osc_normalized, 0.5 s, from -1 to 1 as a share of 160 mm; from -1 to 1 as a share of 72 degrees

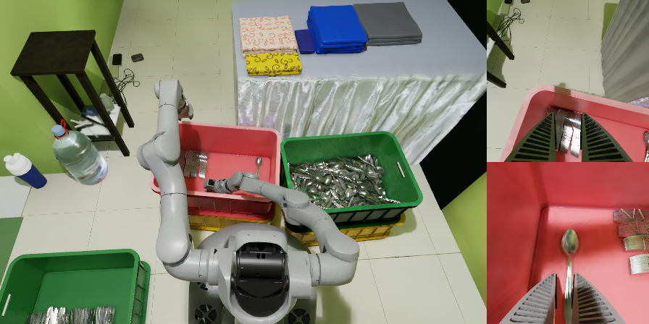R 495 265 36, 11 60 -79, 99 -9 7, 25. L 749 346 382, 44 7 -89, 16 -99 1, 39. Camera -197 41 1481, 54 1 -84, 3 -100 1

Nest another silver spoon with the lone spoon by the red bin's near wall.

[-0.012, -0.083, 0.329, -0.001, -0.001, -0.002, 0.37, 0.000, 0.000, 0.000, 0.000, 0.000, 0.000, 0.36]
